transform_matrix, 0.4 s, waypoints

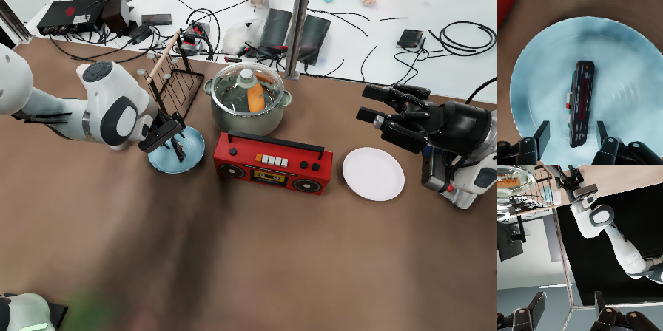R 484 -132 418, 20 98 -2, -97 20 16, 60. L 576 344 28, 18 -18 -97, -68 68 -26, 56. Camera 138 -7 766, 47 11 -88, 21 -98 -1
right matrix: -0.156 -0.968 0.197 0.484 0.016 0.197 0.980 -0.132 -0.988 0.156 -0.015 0.418; gripper: 0.060
left matrix: -0.708 -0.682 0.182 0.576 -0.706 0.685 -0.180 0.344 -0.002 -0.256 -0.967 0.028; gripper: 0.056

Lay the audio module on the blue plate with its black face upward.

right matrix: -0.156 -0.968 0.197 0.484 0.016 0.197 0.980 -0.132 -0.988 0.156 -0.016 0.418
left matrix: -0.703 -0.688 0.181 0.573 -0.711 0.679 -0.182 0.347 0.002 -0.257 -0.966 0.081; gripper: 0.066
